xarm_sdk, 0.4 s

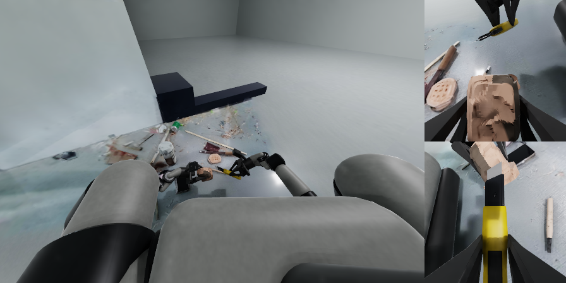R 395 -50 146, -16 81 -57, 92 -9 -38, 29. L 399 105 132, 19 -89 -42, -97 -11 -20, 52. Base. Camera 63 56 741, 69 0 -72, -1 -100 0
right.set_servo_cartesian([395.2, -49.8, 145.6, -145.9, -46.8, 58.0])
right.set_gripper_position(274)
left.set_servo_cartesian([398.9, 104.9, 132.1, -155.0, -62.3, -106.0])
left.set_gripper_position(494)
base.move(0.0, 0.0, 0.0)

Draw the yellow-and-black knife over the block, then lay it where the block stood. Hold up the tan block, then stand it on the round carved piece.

right.set_servo_cartesian([397.8, -41.2, 140.6, -144.4, -46.4, 56.7])
right.set_gripper_position(0)
left.set_servo_cartesian([401.1, 106.1, 133.9, -154.6, -62.5, -106.0])
left.set_gripper_position(104)
base.move(0.2, -0.1, 0.0)
